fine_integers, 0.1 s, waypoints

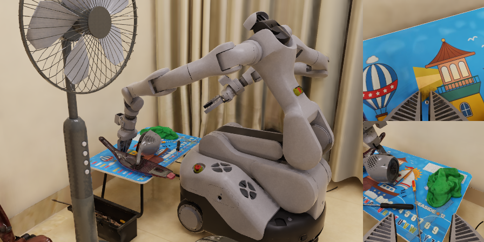R 418 -230 197, 63 47 -61, 60 -80 0, 80. L 664 202 17, 34 -5 -94, -16 -99 0, 11. Camera -689 1515 875, 56 -76 -34, -81 -59 0
41761,-22984,19675,-24661,-8163,-12059,7987,66392,20151,1690,30591,-2525,5400,1067

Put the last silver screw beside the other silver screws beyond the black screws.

41703,-22985,19710,-24639,-8258,-12021,7967,66350,20025,1594,30542,-2379,5523,1202
